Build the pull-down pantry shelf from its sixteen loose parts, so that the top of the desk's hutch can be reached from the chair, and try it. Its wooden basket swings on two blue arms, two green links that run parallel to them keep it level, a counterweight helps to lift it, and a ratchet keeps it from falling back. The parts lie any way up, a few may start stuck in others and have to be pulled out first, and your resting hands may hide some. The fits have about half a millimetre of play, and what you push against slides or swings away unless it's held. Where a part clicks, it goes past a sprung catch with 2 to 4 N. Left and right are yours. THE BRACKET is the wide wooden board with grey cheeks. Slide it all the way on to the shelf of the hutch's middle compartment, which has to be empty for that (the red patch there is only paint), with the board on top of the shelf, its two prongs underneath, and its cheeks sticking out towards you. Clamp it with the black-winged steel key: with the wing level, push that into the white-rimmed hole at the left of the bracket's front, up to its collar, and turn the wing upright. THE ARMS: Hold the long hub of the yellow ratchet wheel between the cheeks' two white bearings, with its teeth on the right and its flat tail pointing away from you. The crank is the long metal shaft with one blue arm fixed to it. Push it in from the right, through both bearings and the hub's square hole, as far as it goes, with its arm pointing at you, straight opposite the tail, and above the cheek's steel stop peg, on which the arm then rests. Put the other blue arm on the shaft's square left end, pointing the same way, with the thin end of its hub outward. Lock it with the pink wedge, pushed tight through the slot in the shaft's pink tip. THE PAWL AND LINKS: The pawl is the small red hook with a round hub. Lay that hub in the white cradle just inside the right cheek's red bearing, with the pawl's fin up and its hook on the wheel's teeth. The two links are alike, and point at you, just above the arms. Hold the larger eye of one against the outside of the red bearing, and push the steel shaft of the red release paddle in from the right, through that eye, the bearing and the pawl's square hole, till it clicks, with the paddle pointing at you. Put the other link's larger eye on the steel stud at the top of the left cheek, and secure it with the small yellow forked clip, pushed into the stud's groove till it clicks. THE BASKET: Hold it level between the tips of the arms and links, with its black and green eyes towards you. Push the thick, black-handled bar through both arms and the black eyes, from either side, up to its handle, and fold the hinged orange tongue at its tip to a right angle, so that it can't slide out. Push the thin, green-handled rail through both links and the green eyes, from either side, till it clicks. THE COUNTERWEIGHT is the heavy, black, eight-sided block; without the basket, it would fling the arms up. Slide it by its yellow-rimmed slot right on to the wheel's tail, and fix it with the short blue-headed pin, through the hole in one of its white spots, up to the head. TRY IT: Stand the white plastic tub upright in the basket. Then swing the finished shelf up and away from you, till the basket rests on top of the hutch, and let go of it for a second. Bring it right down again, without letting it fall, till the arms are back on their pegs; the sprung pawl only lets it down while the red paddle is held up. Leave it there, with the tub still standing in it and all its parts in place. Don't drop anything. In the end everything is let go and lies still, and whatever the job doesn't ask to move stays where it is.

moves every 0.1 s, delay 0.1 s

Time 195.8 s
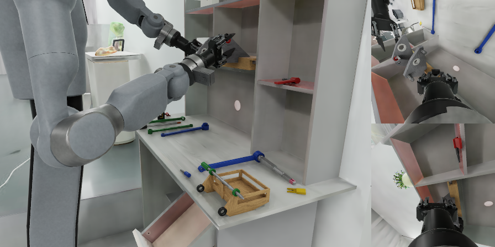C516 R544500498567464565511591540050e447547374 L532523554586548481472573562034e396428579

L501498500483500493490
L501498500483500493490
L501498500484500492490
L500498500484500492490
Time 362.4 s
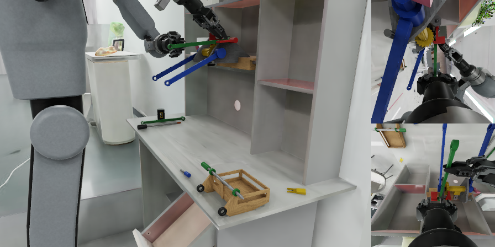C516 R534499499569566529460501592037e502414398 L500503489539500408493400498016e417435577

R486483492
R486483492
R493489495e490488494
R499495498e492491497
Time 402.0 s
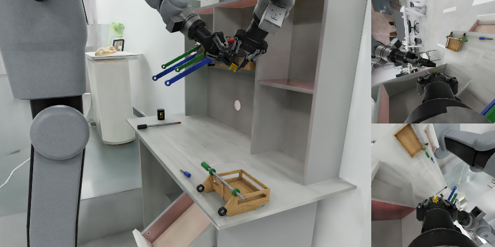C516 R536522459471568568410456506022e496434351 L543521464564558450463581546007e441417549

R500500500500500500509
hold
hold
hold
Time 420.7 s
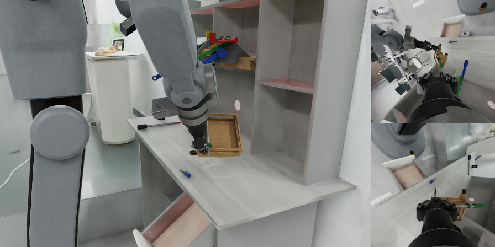C516 R514578440517574565499434575006e484458330 L510525466565568466479558579027e432420560

R495489508507501502495 L509513494
R495490509507500502495 L506506498
R495491509507500503495 L503501500e500507504
R497493507505501502495 L502499501e499506506
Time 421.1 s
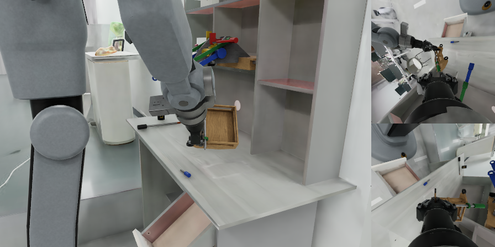C516 R512575443515569571502428569006e480460328 L512529464565568466480559578027e437423558

R498494505504501501495
R497494506504500501495
R496494506504500502495
R497494505504500502495
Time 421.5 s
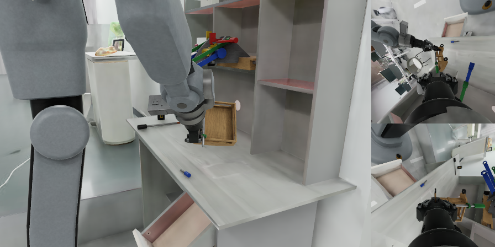C516 R511573445514565575504424565006e480460327 L513528464565568466480559578027e437424559

R498495505504500501495
R499497503
R500498502
R501498502
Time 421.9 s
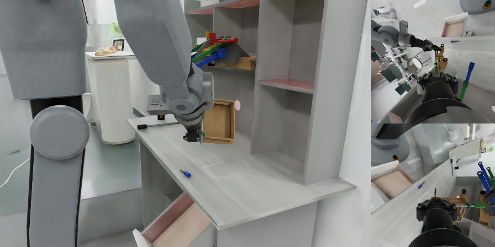C516 R510572446513562577505422562006e480461327 L513528464565568466480559578027e437425559

R500498501
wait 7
L505507499499501500500
L508512498
L507510500499500500500
L506507498
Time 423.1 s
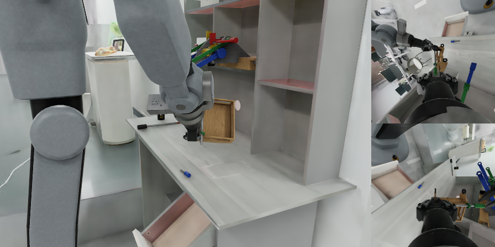C516 R510571447513562577505422562006e480461327 L515531464565567464480560578027e439427559

L506507498
L506507497
L504503498
L504503498e503508502
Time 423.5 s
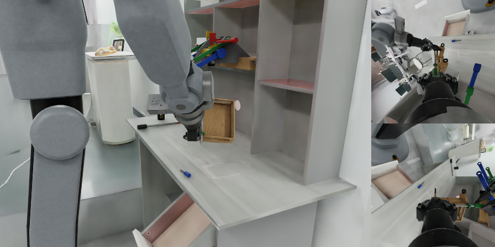C516 R510571447513562577505422562006e480461327 L517534463565567464480560577027e441429558

L504504497e504510502
L505505498
L505504498
L503502498500500500473
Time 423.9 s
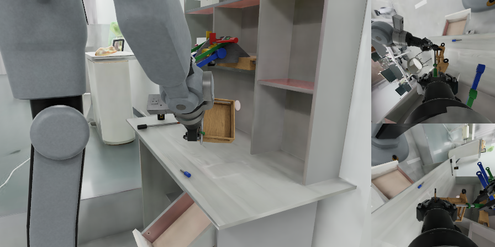C516 R510571447513562577505422562006e480461327 L518535462565567464480560577027e443432558

L501500498500500500473
L501500499500500500484
L500501500500500500487
L500501500500500500487
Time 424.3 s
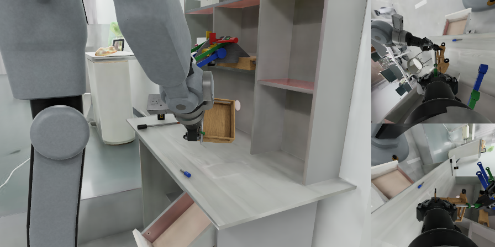C516 R510571447513562577505422562006e480461327 L519536462565567464481560577015e443432558

L500501500500500500487
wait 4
L500497503
L500494506
L501492507
L501491507
R501502499 L502490509
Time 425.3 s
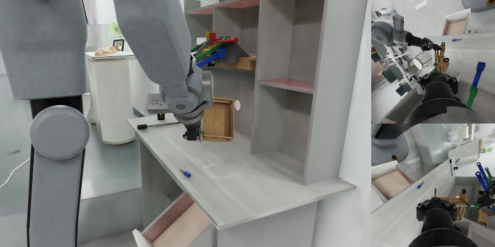C516 R510571447513562578505421562006e480461327 L519533463564567463481560577015e441431560

R501502499 L502491508
R501501499 L502491508e490500509
L501491508e490501509
L501491507
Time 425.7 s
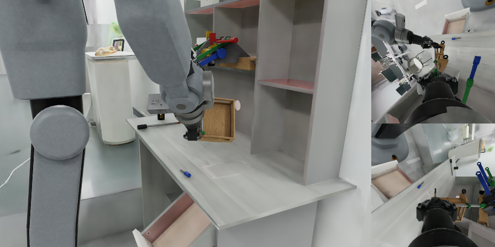C516 R510571447513562578505421562006e480460327 L519531466564567463481561577015e438430562

L502491507
L502491508
L501491508
L501491508
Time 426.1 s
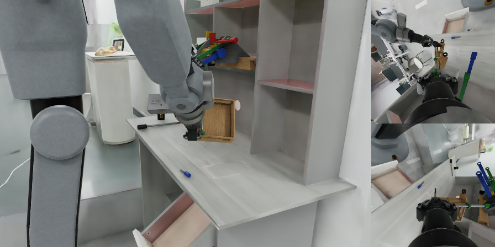C516 R510571447513562577505422562006e480460327 L520528468565567463481561577015e434429564

L501491507
L501491507
L501491507
L501491507
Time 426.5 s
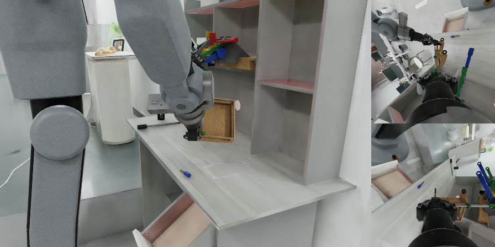C516 R510571447513562577505422562006e480460327 L520524471565567463481561577015e431427566

L501491507
L501491507
L501491507
L501491507
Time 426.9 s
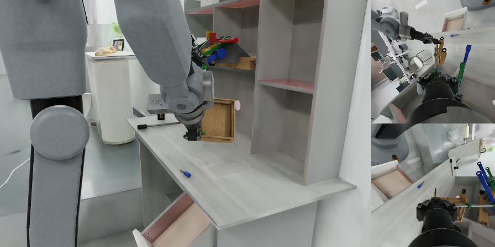C516 R510571447513562577505422562006e480460327 L520521473565567463481561577015e427426567

L501491507
L501491508
L501491508
L501491507
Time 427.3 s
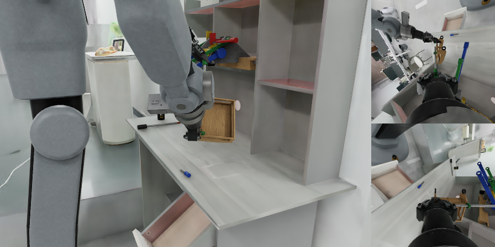C516 R510571447513562577505422562006e480460327 L520518476565567463481561577015e424425569

L501491507
L501491507
L502491507
L502491507
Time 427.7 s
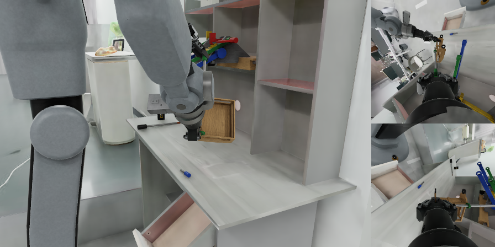C516 R510571447513562577505422562006e480461327 L521515478565567463481561577015e420424570

L501491508
L501491508
L502491508
L502491507
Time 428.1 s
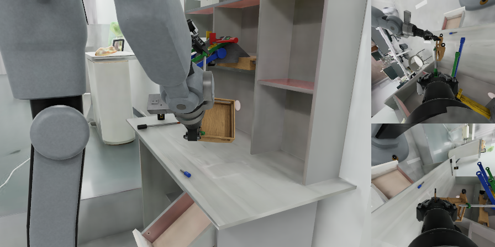C516 R510571447513562577505422562006e480461327 L521512481564567463481561577015e417424571

L502491507
L501490508
L501490508
L502491508
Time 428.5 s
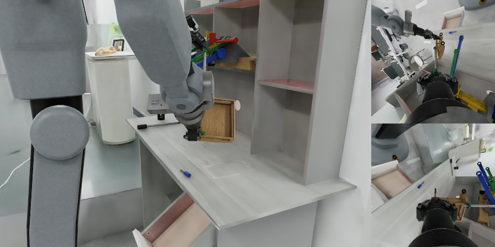C516 R510571447513562577505422562006e480461327 L521509483564567463481561577015e414423572

L502491507
L502490507
L502490508
L501490507
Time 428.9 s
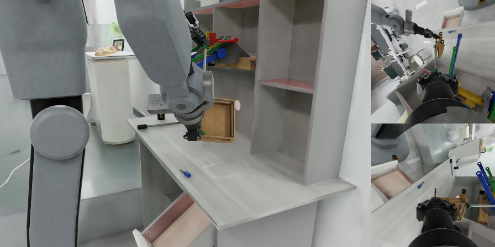C516 R510571447513562577505422562006e480461327 L521506486564567464480560577015e411423573

L501490506
L501490506
L502489506
L501489506
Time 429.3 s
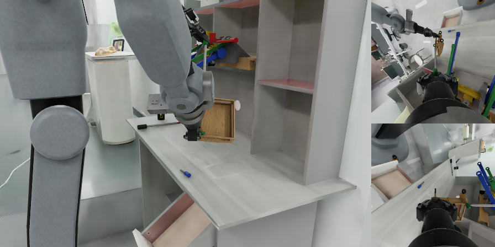C516 R510571447513562577505422562006e480461327 L522503489564567464480560577015e408423574

L501489506
L501490506
L502490506
L501492503
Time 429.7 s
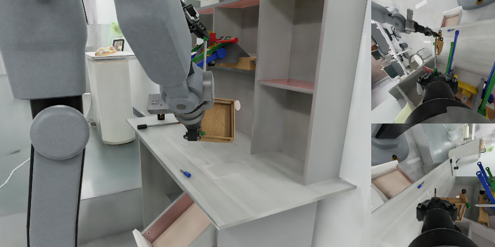C516 R510571447513562577505422562006e480461327 L522500491564567464480560577015e406423574

L501495501
L500497499
L500498499
L500498499
L500497499
L500497499
L500498500
L500498500
L500498500
L500498500
L500498499
L500498499
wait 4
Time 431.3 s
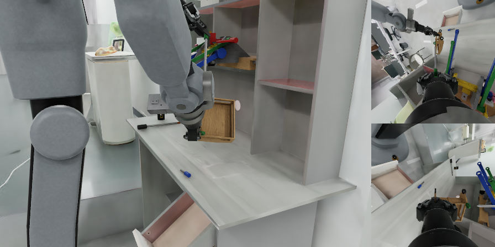C516 R510571447513562577505422562006e480461327 L522499491565567464480560577015e405423575

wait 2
R504500499497499493495
R508499499495498485495
R506496501494497483495
R505496501493497484495
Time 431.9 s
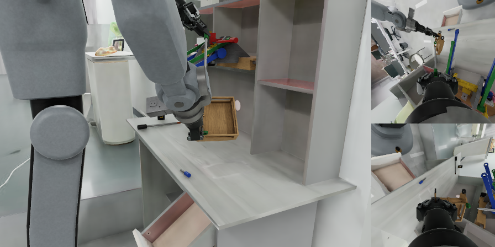C516 R513571446522564574493425566006e479461327 L522499491565567464481560577015e405423575

R506495502493497484495
R505496502493497484495
R505497502492497484495
R504498501492497485495e509502507
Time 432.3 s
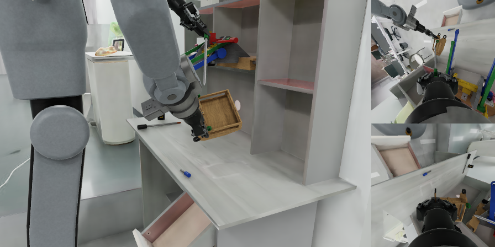C516 R519569446538564567470440574006e482460329 L522499491565567464481560577015e405423575

R503498501492497485495e510503508
R505498501491498485495
R505497502491497485495
R505497502491497485495
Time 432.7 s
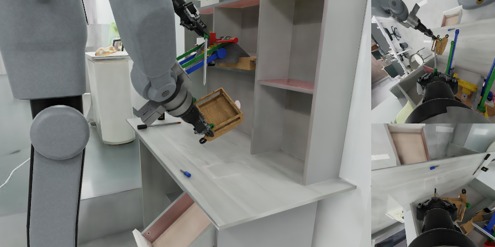C516 R522568445550562560457457579006e487460333 L522499491565567464481560577015e405423575

R504500500490497486495e515508513
R503500501490497486495e512513511
R506499501491498486495
R505498502490497486495
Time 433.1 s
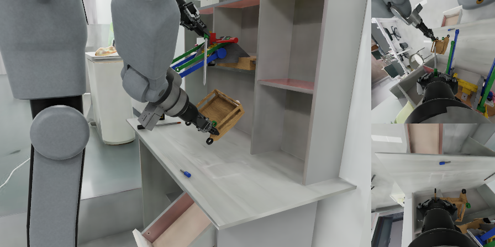C516 R526567444562558553447480583006e494463339 L522499491565567464481560577015e405423575

R506498502489497485495e513515515
R506499501489497486495e509519512
R507500499490498487495
R509498501490497485495
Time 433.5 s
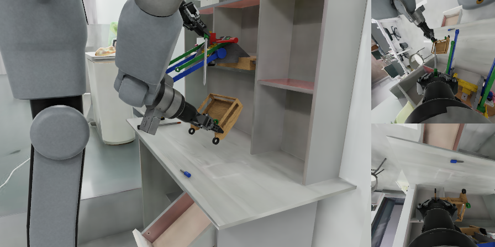C516 R530565444572551547443506582006e500468346 L522499491565567464481560577015e405423575

R508499501489497485495
R508501499488497486495e507517513
R508501499487497487495e503518508
R510499498488498486495
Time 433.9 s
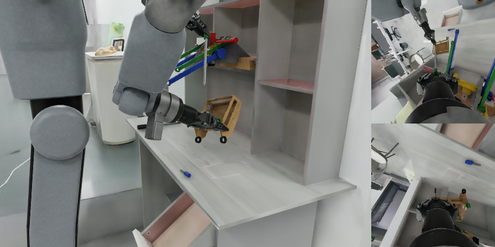C516 R534564444580541543443532576006e505474354 L522499491565567464481560577015e405423575

R509497501489497486495
R509499500488497486495e500517504
R509499499487496486495e495518498
R510499497488497487495
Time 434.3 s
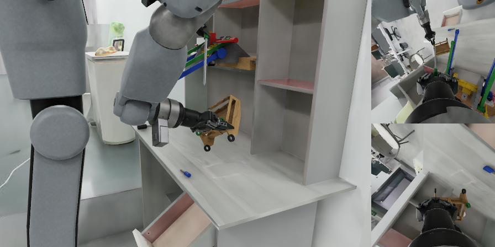C516 R538562445586531540449556566006e506480357 L522499491565567464481560577015e405423575

R511497498488497486495
R510497500487496486495e494514496
R509499499487496487495e489515489
R511499495488497487495
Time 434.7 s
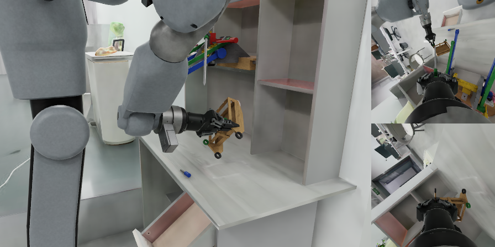C516 R542561444589519541461578549006e505485357 L522499491565567464481560577015e405423575

R511498498488496487495
R510498499487495487495e493507492
R511496499487494486495e489507487
R512498494487496487495
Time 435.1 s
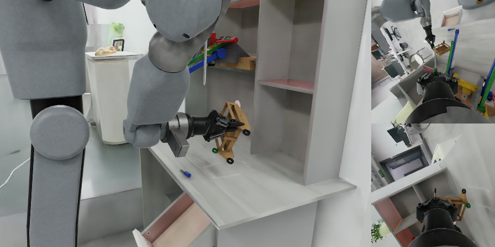C516 R546559445589509546475592531006e503487356 L522499491565567464481560577015e405423575

R512498497487495487495
R511498499487494487495
R511497499487493488495e499495496
R510497499487493488495e500492497
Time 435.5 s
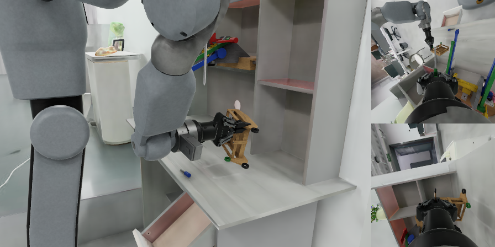C516 R549558445585503553490599511006e503487355 L522499491565567464481560577015e405423575

R511502496490495490495
R508508499492495493495
R504511500496498496495
R502509500
